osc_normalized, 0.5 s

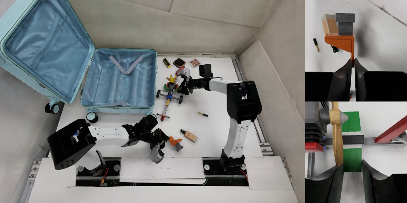R 451 -125 34, 28 82 -51, 94 -33 0, 32. L 133 -32 44, -15 -80 -58, -36 59 -72, 5. Camera -115 39 850, 51 0 -86, -1 -100 -1

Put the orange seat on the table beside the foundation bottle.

[0.000, 0.000, 0.000, 0.000, 0.000, 0.000, 0.55, -0.006, 0.006, -0.058, -0.046, -0.039, 0.014, 1.00]
